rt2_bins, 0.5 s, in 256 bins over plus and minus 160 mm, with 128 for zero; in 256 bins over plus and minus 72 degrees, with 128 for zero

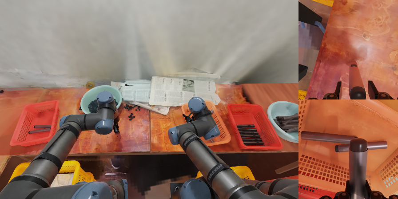R 414 -413 163, 30 -45 -84, 83 56 0, 23. L 364 145 125, 0 -1 -100, 94 34 0, 44. Camera -92 -52 964, 64 -1 -77, -2 -100 0

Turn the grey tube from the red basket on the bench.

0 128 128 128 128 128 128 255 128 128 130 128 128 140 255
